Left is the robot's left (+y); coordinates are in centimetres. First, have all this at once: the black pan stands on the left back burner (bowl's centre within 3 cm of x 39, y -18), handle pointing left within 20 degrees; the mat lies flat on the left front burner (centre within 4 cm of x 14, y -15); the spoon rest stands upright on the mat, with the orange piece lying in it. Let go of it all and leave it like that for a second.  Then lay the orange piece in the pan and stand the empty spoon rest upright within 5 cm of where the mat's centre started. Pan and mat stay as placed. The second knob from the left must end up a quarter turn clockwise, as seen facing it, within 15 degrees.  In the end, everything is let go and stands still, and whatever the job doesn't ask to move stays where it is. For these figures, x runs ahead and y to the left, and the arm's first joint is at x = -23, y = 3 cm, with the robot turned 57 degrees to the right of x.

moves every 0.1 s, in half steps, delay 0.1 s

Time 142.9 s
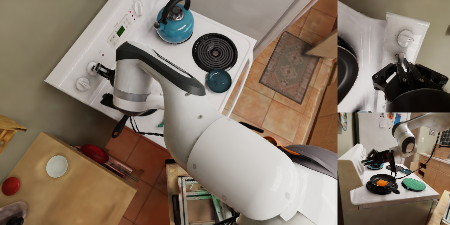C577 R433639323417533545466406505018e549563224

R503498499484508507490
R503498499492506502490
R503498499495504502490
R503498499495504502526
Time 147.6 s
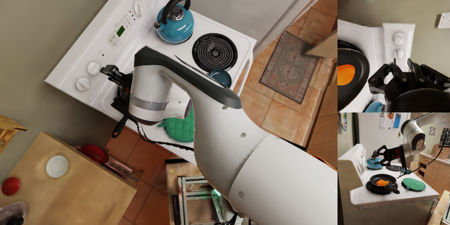C577 R445633316418533546471406516044e560557216

hold
hold
hold
hold
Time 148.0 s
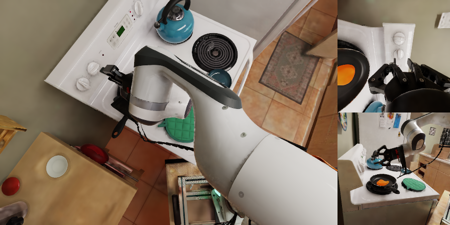C577 R445633316418533546471406516044e560557216

done
